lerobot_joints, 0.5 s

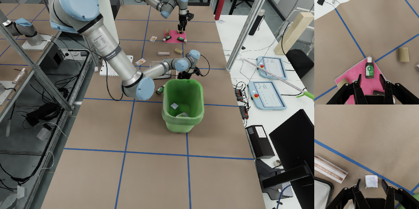R joints 45 -47 68 -89 124 18, 570 -248 15, -18 -10 -98, 49 -87 0, 71. L joints -56 -112 -89 -107 -125 -17, 591 404 105, 9 -6 -99, -53 -85 0, 61. Camera 425 -1125 1021, -4 57 -82, 100 5 -1
{"right_j1.pos": 45.1, "right_j2.pos": -46.8, "right_j3.pos": 68.4, "right_j4.pos": -89.5, "right_j5.pos": 123.7, "right_j6.pos": 18.4, "right_grip.pos": 81, "left_j1.pos": -55.9, "left_j2.pos": -111.7, "left_j3.pos": -88.9, "left_j4.pos": -107.3, "left_j5.pos": -124.5, "left_j6.pos": -17.3, "left_grip.pos": 69}

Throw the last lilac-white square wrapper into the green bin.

{"right_j1.pos": 45.3, "right_j2.pos": -46.9, "right_j3.pos": 69.3, "right_j4.pos": -90.4, "right_j5.pos": 123.5, "right_j6.pos": 17.1, "right_grip.pos": 34, "left_j1.pos": -55.9, "left_j2.pos": -111.7, "left_j3.pos": -88.9, "left_j4.pos": -107.3, "left_j5.pos": -124.5, "left_j6.pos": -17.3, "left_grip.pos": 69}
